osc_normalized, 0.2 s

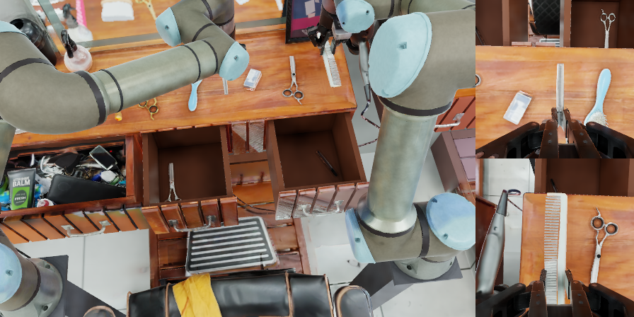R 577 -344 291, -1 0 -100, -3 100 0, 28. L 542 -44 292, 0 0 -100, -1 100 0, 11. Camera -260 -21 1334, 45 -3 -89, -11 -99 -2

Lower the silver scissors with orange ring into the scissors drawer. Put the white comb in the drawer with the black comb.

[0.000, 0.000, 0.000, 0.000, 0.000, 0.001, 1.00, -0.001, 0.001, 0.009, 0.000, 0.000, 0.000, 0.99]
